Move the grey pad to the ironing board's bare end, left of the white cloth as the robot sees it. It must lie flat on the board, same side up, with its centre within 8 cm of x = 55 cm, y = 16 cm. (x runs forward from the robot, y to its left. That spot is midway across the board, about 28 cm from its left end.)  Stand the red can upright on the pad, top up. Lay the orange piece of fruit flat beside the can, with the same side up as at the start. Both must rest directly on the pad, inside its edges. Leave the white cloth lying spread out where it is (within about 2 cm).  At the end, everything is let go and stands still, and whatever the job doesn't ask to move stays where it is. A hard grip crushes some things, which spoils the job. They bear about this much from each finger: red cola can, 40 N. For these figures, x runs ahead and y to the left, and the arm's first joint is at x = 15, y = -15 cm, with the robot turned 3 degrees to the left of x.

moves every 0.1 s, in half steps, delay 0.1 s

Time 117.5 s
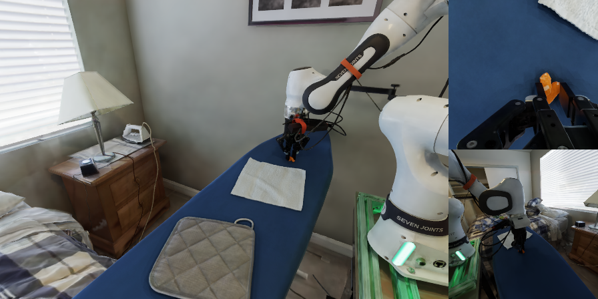C525 R566613454500600500401500483022e636476394

R500498500499500502478
hold
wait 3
R493458493
R490416490
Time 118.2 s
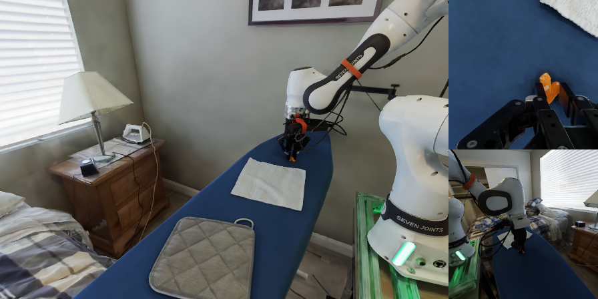C525 R566613455500600500401500483022e636475393

R480402466
R473410444
R463446420495496497490
R456474406495498497490
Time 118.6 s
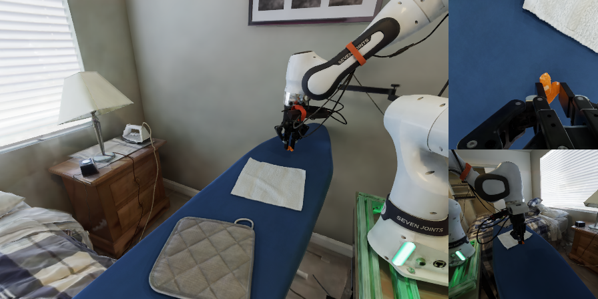C525 R562600452499600502402499482022e639473385

R455492400495500497490
R471500423495500497490
R471502426495502497490
R468500424495502497490
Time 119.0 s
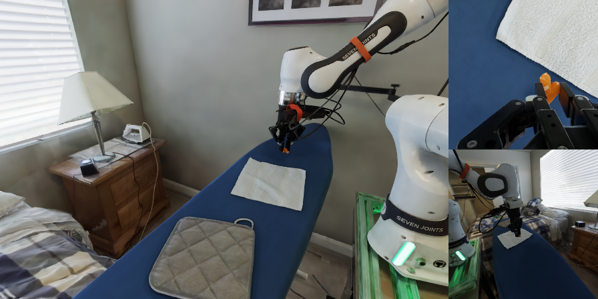C525 R554597441499600502402499480022e640472382

R460500414
R468500427
R465502424e485492494
R460502421495500497490e480492498
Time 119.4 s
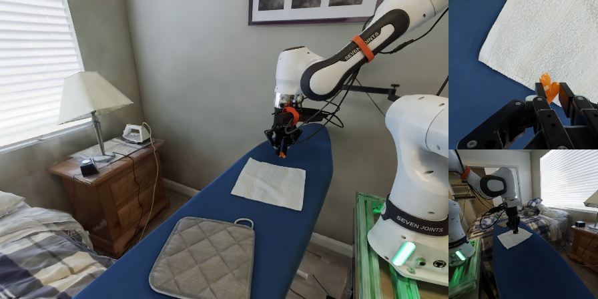C525 R549597431499600502402499480022e639472382

R451502412
R460504428
R458506427
R455508425
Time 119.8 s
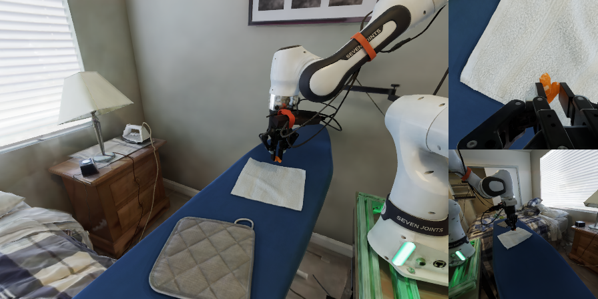C525 R541596420499600500402499479022e637471381

R451508417
R459510433
R458510431501500496490
R454512429
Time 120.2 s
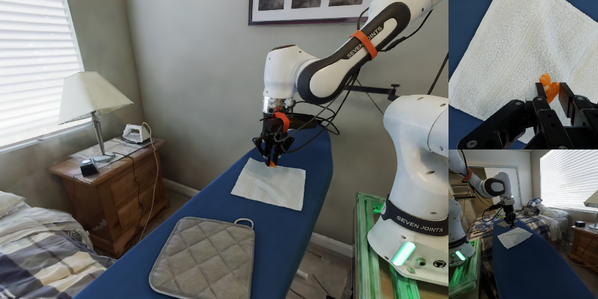C525 R536596411498600500402498478022e634470382

R448510420
R458512434
R459512433
R456512430501500496490
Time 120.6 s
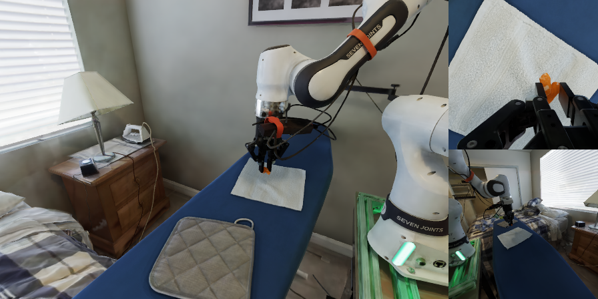C525 R529596401498600499403498477022e629469382

R449510423
R457508439e434484476
R455508439503502495490e429482470
R450508438503502495490
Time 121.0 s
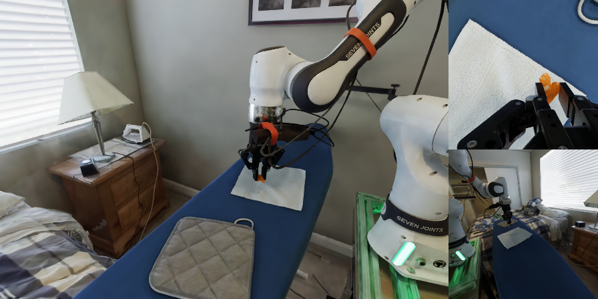C525 R523596390498600498403497476022e624467381

R443508428505502493490
R452508442505502493490
R449508440505502493490
R447508439505502496490
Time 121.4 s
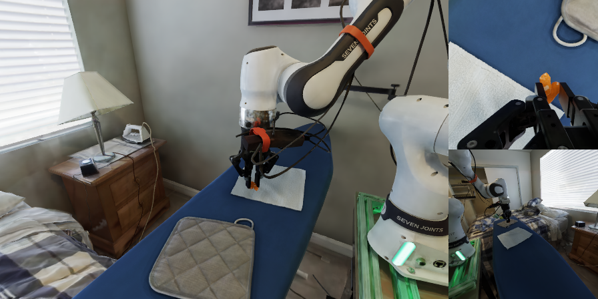C525 R516596380498600498403498476022e616465377

R442508430505500496490
R452508442505500496490
R450510438506502495490
R447510436503502495490
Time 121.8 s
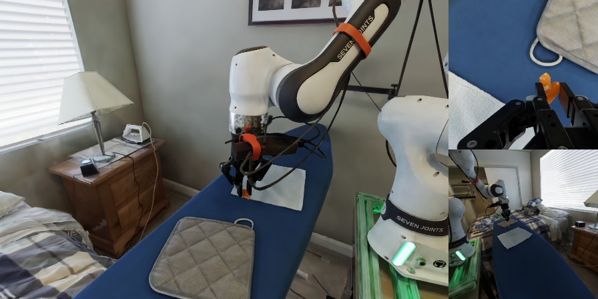C525 R510596371498600498403498474022e609464373

R441510427503502495490
R451510444505502496490
R450516443506500495490
R447522439505500496490
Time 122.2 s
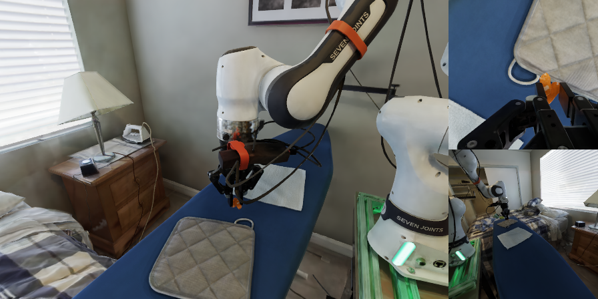C525 R503596361499600497403498474022e602464367

R457522450505500496490
R461532458507498497490
R466544464507498497490
R474552477
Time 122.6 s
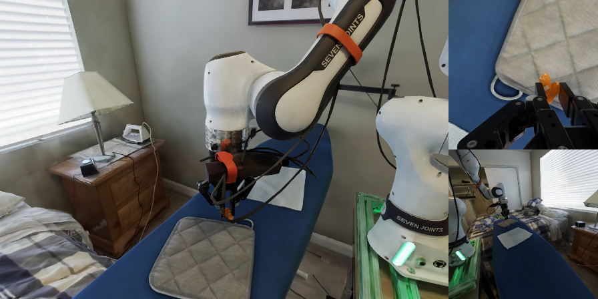C525 R498598354499600498403498475022e595465360

R483556486
R487552494
R490538498
R491532496
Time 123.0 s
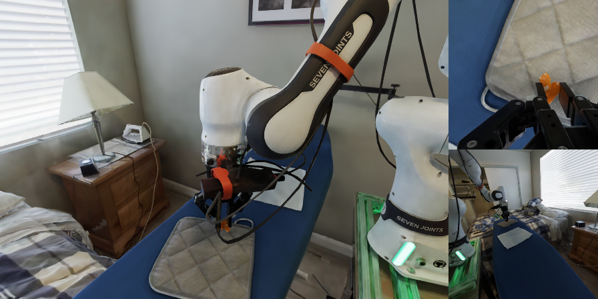C525 R497605352499600499403499475022e589466354

R491526496
R492526494
R493526495
R493528495
